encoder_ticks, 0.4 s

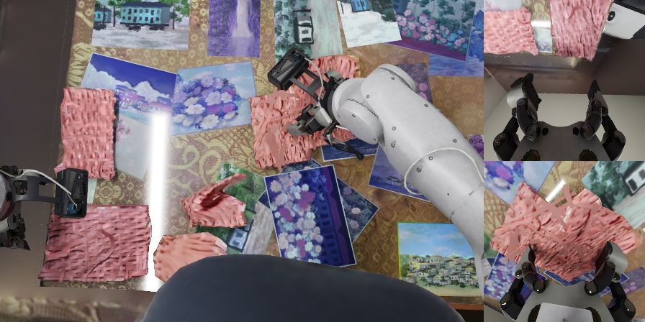R joints -18 -72 -2 -58 -24 -13 45, 518 -35 19, 21 34 -92, 86 -50 1, 120. L joints 3 9 14 -132 34 -39 -62, 215 377 155, 0 0 -100, -97 -22 0, 93. Camera 179 28 1029, 21 4 -98, 20 -98 0
1846,1224,2021,1392,1776,1898,2560,120,2084,2150,2210,545,2434,1603,1344,93

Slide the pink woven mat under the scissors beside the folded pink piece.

1812,1093,2066,1485,1755,1965,2599,118,2084,2150,2210,545,2434,1603,1344,93
